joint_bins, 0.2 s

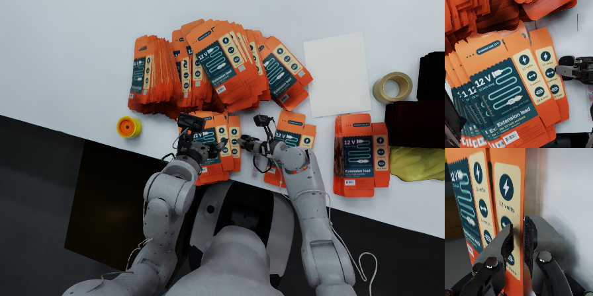R joints -62 -93 63 -48 -28 -17 54, 369 118 20, 4 87 -49, 19 -48 -85, 10. L joints 97 -89 -81 -135 93 6 -80, 368 205 224, 62 -1 -79, -2 -100 0, 121. Camera 378 41 859, -7 17 -98, 24 -96 -18

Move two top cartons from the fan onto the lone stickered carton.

128 128 128 128 128 128 128 0 128 128 128 128 128 128 128 255
